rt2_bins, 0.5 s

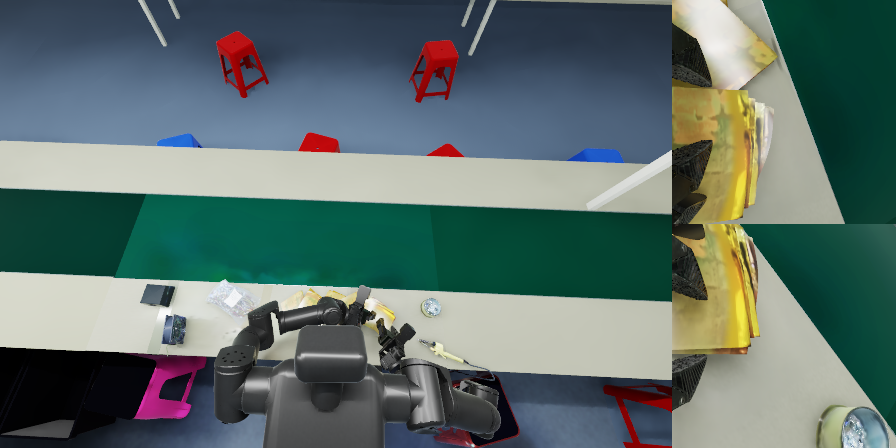R 238 -248 66, 60 -7 -80, -52 -79 -32, 52. L 294 -151 79, 28 -32 -90, -42 -89 19, 51. Camera 70 -18 1469, 43 2 -90, 4 -100 0

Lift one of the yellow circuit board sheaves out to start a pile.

0 119 120 127 125 130 145 121 112 121 125 126 129 147 119
